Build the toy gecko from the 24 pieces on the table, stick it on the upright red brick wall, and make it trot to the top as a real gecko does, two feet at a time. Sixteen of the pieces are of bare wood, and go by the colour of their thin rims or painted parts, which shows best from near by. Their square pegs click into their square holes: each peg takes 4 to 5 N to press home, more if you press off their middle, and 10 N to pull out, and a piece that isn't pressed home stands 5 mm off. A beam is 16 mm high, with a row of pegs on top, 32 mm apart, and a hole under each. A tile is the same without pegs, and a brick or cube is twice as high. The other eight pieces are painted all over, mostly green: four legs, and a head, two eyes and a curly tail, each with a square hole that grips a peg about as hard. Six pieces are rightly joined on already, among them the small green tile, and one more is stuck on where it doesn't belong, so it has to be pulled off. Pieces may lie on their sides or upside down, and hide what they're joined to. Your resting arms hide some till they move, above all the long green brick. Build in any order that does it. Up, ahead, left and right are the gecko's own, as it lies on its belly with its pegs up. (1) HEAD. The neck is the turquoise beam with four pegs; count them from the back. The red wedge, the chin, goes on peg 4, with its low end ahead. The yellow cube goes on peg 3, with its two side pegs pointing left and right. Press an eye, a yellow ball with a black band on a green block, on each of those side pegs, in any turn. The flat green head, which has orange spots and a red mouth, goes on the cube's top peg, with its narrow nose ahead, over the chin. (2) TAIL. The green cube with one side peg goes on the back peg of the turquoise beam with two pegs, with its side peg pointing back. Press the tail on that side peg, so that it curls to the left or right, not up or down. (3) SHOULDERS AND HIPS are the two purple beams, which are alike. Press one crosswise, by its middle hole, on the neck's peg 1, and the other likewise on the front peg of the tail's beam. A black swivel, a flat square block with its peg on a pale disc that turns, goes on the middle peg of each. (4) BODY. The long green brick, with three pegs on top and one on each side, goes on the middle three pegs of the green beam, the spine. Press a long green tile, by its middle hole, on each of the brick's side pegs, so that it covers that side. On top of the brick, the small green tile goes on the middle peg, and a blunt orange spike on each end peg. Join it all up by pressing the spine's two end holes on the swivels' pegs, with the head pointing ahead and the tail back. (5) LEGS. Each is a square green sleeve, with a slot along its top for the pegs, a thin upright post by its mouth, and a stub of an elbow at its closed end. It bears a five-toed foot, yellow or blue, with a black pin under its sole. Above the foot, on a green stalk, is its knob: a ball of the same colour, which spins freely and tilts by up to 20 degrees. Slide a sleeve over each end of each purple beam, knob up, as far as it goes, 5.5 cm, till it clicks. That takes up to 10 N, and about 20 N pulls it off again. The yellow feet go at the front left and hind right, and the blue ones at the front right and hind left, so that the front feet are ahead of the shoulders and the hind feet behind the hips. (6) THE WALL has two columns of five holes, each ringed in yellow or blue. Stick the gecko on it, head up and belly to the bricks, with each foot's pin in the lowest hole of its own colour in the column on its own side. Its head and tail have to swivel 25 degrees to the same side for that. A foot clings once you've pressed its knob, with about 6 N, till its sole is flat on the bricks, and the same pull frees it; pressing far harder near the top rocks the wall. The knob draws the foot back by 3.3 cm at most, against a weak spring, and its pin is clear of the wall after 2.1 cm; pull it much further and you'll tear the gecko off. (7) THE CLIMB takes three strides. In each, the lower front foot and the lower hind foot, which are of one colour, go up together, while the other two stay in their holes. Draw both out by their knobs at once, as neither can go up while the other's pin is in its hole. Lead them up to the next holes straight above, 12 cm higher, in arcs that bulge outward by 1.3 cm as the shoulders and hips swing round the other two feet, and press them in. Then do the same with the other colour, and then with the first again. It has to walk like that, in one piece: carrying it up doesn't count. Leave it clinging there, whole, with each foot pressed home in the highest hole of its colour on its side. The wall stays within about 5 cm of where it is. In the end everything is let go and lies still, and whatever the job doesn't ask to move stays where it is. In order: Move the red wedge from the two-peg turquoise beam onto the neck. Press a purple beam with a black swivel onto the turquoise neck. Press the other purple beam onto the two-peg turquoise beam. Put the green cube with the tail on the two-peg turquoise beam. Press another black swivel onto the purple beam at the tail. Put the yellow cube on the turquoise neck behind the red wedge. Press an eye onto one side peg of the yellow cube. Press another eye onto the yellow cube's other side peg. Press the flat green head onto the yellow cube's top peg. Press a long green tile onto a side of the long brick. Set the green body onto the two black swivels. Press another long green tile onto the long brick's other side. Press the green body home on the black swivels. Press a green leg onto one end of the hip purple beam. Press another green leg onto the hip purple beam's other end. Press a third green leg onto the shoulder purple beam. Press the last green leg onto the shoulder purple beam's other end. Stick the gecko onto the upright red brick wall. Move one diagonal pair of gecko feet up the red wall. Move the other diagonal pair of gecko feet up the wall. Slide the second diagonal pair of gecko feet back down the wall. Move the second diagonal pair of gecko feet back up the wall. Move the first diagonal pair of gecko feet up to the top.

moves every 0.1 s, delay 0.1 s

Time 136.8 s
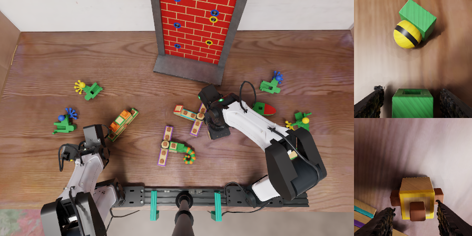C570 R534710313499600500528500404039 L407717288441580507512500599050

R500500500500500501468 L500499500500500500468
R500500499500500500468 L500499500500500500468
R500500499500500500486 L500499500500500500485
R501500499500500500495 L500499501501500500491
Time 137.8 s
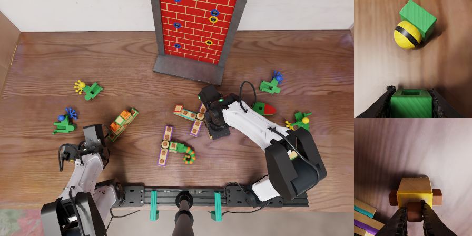C570 R534710312500600499528499404013 L407717288440580507512500599029

R498469503
R494473508509496506490
R495479506511492509490
R495482503514488511490
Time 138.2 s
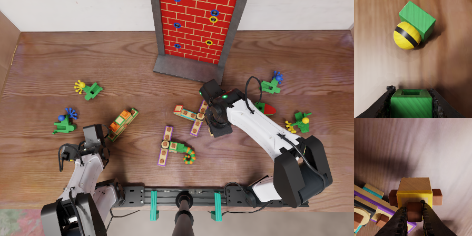C570 R532699314495600506529508405013 L407717288440580508512500599029

R496488499513485511490
R497495496512485510490
R497497498512484511490
R496498497511484510490 L501486500
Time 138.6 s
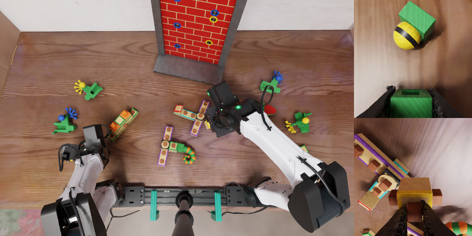C570 R530693316480595522537529412013 L407717288440580508512500599029

R495499497511484510490 L501471500
R496502496507487507490 L499467507
R495502496508487507490 L505463519506501495490
R493501498510486509490 L515464518503502487490
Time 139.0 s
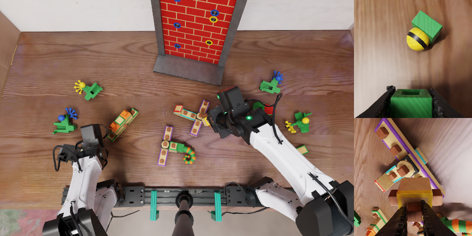C570 R528690318466588533543546423013 L408710285441581504512504599029

R492501498511485510490 L525464523504503481490
R492501497511485510490 L531466528507503479490
R494504495508487507490 L528476524507502482490
R494504495507487507490 L532479523505502481490
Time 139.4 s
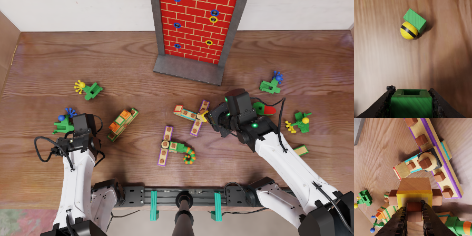C570 R525687320452577541545562436013 L414700288455589504515503599029

R493503497508487508490 L536477522504502480490
R493504496508488507490 L534477524505502482490
R492504495508488507490 L536477524505502481490
R492503495509487508490 L539477522503502480490
